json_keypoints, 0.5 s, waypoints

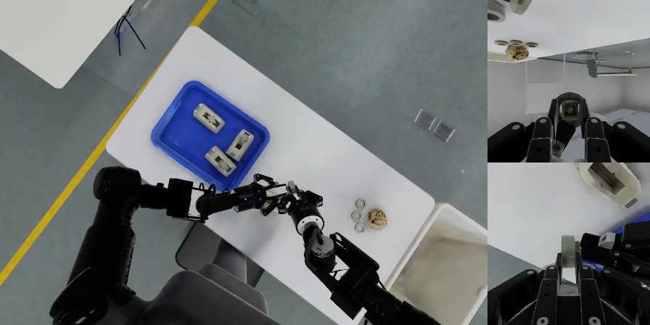R 344 -14 175, 35 36 -87, -71 70 0, 18. L 328 10 147, 67 -67 -32, 71 71 -1, 26. Camera 306 148 1003, 3 2 -100, 56 -83 0
{"right": {"points": [302.6, -56.9, 278.8, 358.0, -27.6, 174.7, 330.8, -0.6, 174.9]}, "left": {"points": [248.5, 91.0, 185.3, 344.7, 26.6, 146.4, 312.3, -5.8, 146.7]}}

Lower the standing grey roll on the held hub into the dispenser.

{"right": {"points": [304.1, -58.8, 279.4, 353.5, -23.2, 175.6, 339.4, -9.0, 175.6]}, "left": {"points": [247.0, 94.4, 181.8, 337.8, 26.0, 140.5, 316.0, 3.9, 140.7]}}
